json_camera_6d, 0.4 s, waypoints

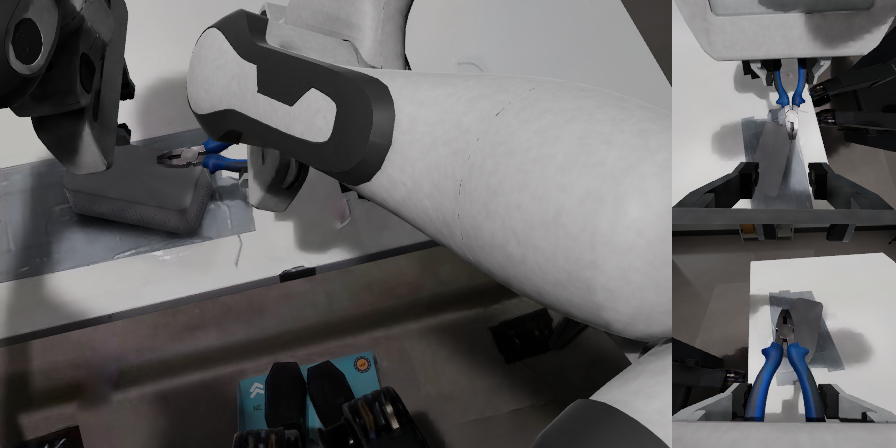R -95 -81 814, -46 45 77, -9 -88 46, 58. L -216 -114 758, 18 45 87, 5 88 -47, 42. Camera 837, 0 -47 -88
{"right": {"position": [-0.095, -0.081, 0.814], "rotation": [-0.884, -0.142, -0.446, -0.092, -0.881, 0.463], "gripper": 0.058}, "left": {"position": [-0.216, -0.114, 0.758], "rotation": [0.982, -0.132, -0.139, 0.052, 0.883, -0.467], "gripper": 0.042}}

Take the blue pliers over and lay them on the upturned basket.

{"right": {"position": [-0.120, -0.079, 0.814], "rotation": [-0.876, -0.190, -0.443, -0.052, -0.876, 0.479], "gripper": 0.018}, "left": {"position": [-0.216, -0.106, 0.754], "rotation": [0.984, -0.113, -0.139, 0.034, 0.880, -0.474], "gripper": 0.043}}
